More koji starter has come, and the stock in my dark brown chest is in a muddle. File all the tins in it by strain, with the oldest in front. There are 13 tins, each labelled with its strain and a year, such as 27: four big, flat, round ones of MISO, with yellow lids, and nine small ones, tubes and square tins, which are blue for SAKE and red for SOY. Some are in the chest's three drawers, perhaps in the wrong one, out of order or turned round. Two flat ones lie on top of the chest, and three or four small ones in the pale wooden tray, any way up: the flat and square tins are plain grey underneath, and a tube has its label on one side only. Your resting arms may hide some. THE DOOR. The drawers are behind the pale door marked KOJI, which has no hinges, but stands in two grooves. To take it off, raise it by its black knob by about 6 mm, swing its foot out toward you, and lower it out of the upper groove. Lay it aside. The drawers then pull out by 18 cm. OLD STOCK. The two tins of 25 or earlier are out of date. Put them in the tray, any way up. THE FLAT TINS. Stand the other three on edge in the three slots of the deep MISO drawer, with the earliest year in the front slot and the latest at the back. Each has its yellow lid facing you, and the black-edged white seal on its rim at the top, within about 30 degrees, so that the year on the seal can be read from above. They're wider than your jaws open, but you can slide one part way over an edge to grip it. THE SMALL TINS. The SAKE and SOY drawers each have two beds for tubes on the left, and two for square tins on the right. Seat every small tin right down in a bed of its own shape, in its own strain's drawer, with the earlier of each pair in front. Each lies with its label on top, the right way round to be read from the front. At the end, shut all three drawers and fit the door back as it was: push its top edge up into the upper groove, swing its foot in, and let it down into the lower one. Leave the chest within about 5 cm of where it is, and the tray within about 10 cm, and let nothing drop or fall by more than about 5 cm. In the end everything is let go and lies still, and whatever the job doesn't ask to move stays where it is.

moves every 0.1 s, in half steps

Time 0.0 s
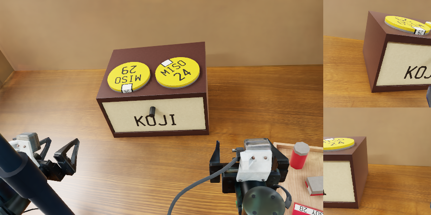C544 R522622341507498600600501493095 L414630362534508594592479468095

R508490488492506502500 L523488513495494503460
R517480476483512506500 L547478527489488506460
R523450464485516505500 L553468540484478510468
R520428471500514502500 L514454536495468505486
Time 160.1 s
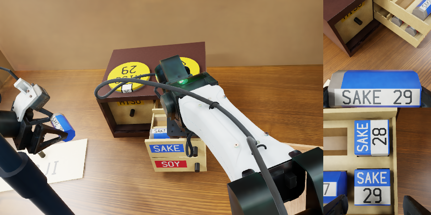C544 R497633361505588547599501489048 L418615361560567543559498419075

R493488514501494504500
R493486514501494504500
R493486514501494504500
R493486514503494503500
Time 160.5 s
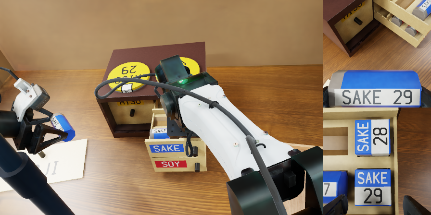C544 R497633361504588547599501489048 L418615361560567543559498419075

R493486514503494503500
R494488511
R496492509
R497498505
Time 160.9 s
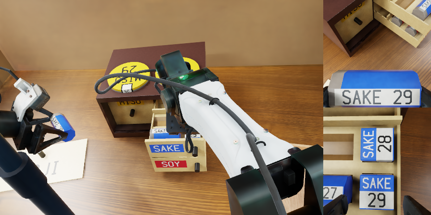C544 R496631363502588548600502491048 L418615361560567543559498419075

hold
hold
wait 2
R502504502498502498500
R504508501
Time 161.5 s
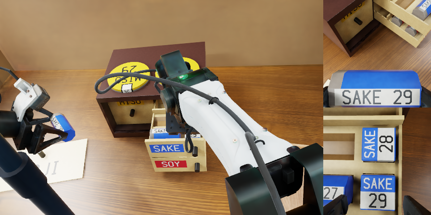C544 R496632363502588547600502492048 L418615361560567543559498419075

R504508501
R504504499
R504502499
R504502499
R504502499
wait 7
R500514500495502497500
R500522500491502496500
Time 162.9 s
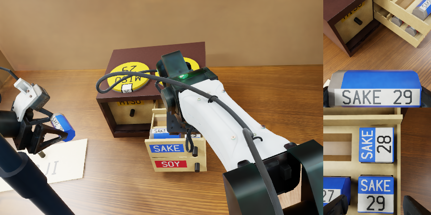C544 R497633363503589545600501491048 L418615361560567543559498419075

R500526500491502496500
R500516500493502497500
R500510500
R498512500496502499500
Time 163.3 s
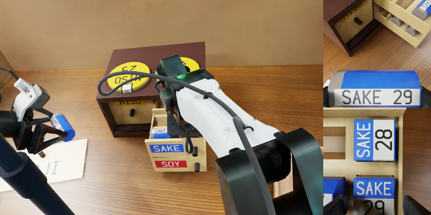C544 R497636363504591542600499491048 L418615361560567543559498419075

R498516500495502497500
R498518500493502497500
R498510500
hold
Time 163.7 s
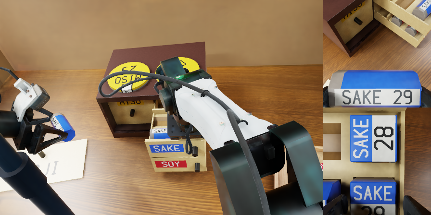C544 R497639363505592539600498491048 L418615361560567543559498419075

hold
hold
R498500498500500500460
R500500498500502500460
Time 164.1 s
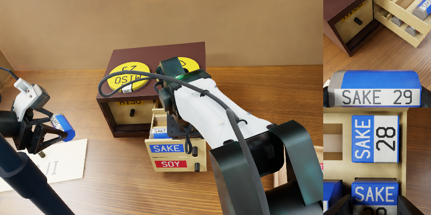C544 R497639363505592539600498491037 L418615361560567543559498419075

R502500498500502500464
R502500500500502500464
R502500500500500500464
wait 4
R500490498502500502490 L524504517494490501490
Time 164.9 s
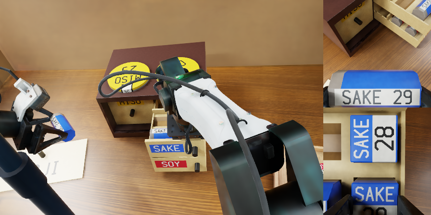C544 R497639363506592539600498491037 L418615361560567543559498419075

R500478498 L546506535491482504490
R500468498507500503490 L561516546482472504490
R498468502509500502490 L532520534480470504490
R498446502507500503490 L530516537478464505490
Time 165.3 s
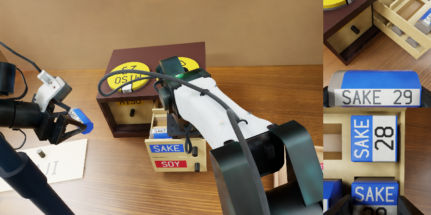C544 R497638363505592539600498491037 L428617366557570543563496423075

R499420504 L542508544483462506490
R499408504504500501490 L558504551485460505490
R523418511509500502490 L560502551485454507490
R547436508508500500490 L560500551485452507490
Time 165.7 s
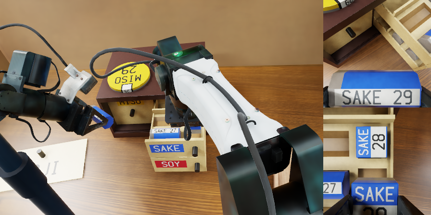C544 R499627363507593537599497489037 L440620371549577541572491432075

R560454504 L553496548489452506490
R565462498506492501490 L550494545491454506490
R569466498509488504490 L549492539493454506490
R574472494511486504490 L552494534491456506490
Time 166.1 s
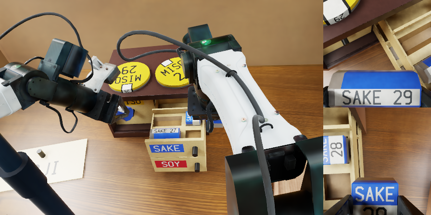C544 R513624363509593537599496485037 L451622375539582542583488445075

R550480494509486502490 L534494525495464505490
R547490492507482503490 L538494523495464503490
R555498490505482503490 L543492518495464505490
R573500489506484501490 L559494516493464506490
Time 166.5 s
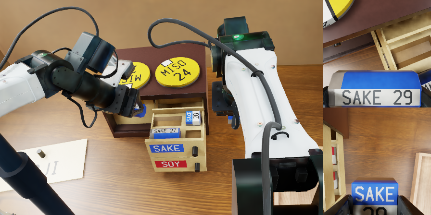C544 R525622362509592538599496485037 L459623377530586540590488458075

R549498490506484501490 L542496514497468503490
R545498490507480503490 L539496512497466503490
R552498493509480502490 L542494507495466505490
R568498494511482502490 L559496506495464505490
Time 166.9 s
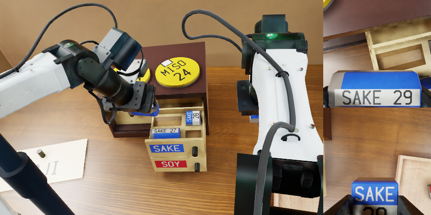C544 R537622361509591540599496487037 L467624376523590537595489470075

R546500494509482502490 L546498507498470502490
R544504497509478502490 L540504506500470502490
R545506501509478502490 L533504503501472504490
R551508501509480502490 L535508503499474504490
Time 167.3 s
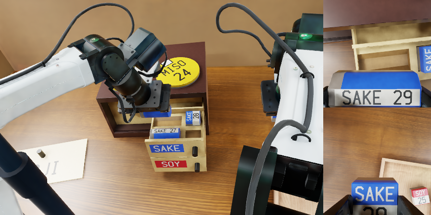C544 R548622359508590543599497489037 L474626375517592535598489482075

R540508504509480502490 L531510504499478504490
R526502509509480502490 L522506506503480503490
R510496510508482500490 L513508512506486501490
R501494512508486500490 L505512513507490503490
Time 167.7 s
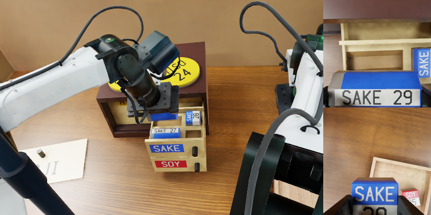C544 R553624358505590544600497494037 L478628375514593533599489489075

R497490513508488500490 L501516516507492503490
R497490513508492500490 L497524515505494505490
R499490513508492500490 L495530515504494507490
R498490511509492502490 L490534512502496510490
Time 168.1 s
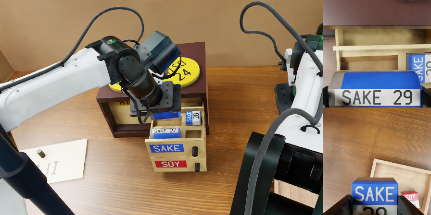C544 R553624359505589545600497496037 L480629376516592535599487489075

R498492509506494501490 L490536512502496510490
R497494507504496501490 L490532510504496509490
R499494504 L490528510504496509490
R498496502 L488522511502496510490
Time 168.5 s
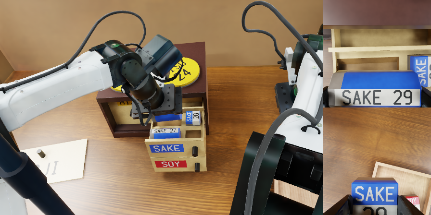C544 R553623360503588547600498498037 L480631376516592535599487489075

L488518511504496509490
L488518511504496509490
L488516509504496507490
L490514508504496507490
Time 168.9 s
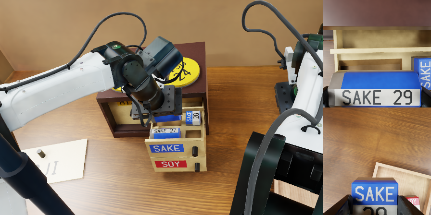C544 R553623360503588547600498498037 L479632377514592536599489490075

L491510506501496506490
L495504505
hold
hold
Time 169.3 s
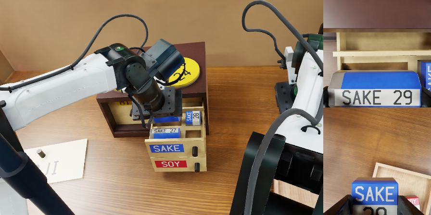C544 R553623360503588547600498498037 L479634377512592536599491491075

hold
hold
hold
L502496500
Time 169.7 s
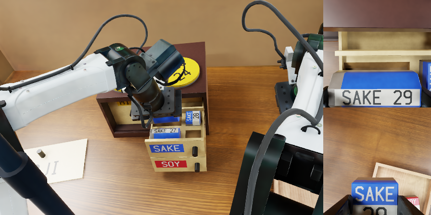C544 R553623360503588547600498498037 L478634377511593536599492491075

L502496500
L502496502
L502496502
L502496500
L505500503
L507506505
L509512506
L510516508
L510514508
L507510503
L504504501
